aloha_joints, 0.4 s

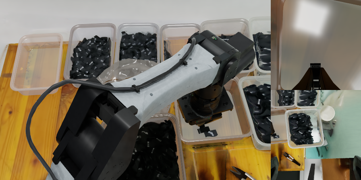R joints -12 77 98 -84 -7 -12, 276 -303 299, 46 3 -89, 3 -100 -1, 98. L joints -45 143 126 -73 0 -63, 339 -77 17, 0 0 -100, 31 -95 0, 11. Camera -3 -1 703, 52 10 -85, 6 -100 -8
[-0.788, 2.495, 2.196, -1.272, -0.001, -1.105, 0.11, -0.212, 1.350, 1.712, -1.470, -0.125, -0.213, 1.00]

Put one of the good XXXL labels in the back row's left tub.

[-0.782, 2.369, 2.165, -1.283, -0.001, -1.103, 0.05, -0.212, 1.350, 1.712, -1.470, -0.125, -0.213, 1.00]
